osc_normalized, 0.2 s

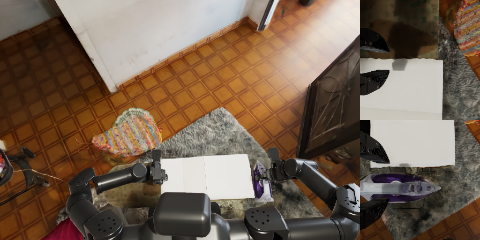R 234 -464 127, 0 0 -100, -3 -100 0, 69. L 272 125 74, 0 0 -100, 2 -100 0, 36. Camera 68 -5 1410, 40 0 -92, -5 -100 -2

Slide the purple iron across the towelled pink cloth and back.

[-0.028, -0.038, 0.004, 0.001, -0.005, -0.017, -0.33, 0.000, 0.000, 0.000, 0.000, 0.000, 0.000, 0.31]
